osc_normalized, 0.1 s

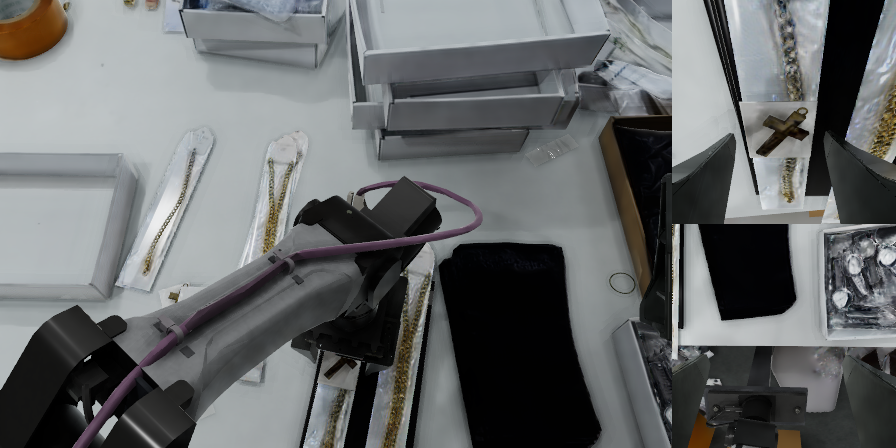R 274 -270 304, 45 1 -89, 3 -100 1, 87. L 300 -9 26, 8 0 -100, -15 -99 -1, 57. Camera 108 -15 703, 47 3 -88, 7 -100 0

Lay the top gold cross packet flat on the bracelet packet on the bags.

[0.000, 0.000, 0.000, 0.000, 0.000, 0.000, -1.00, 0.013, -0.007, 0.068, -0.029, -0.041, 0.000, -0.34]
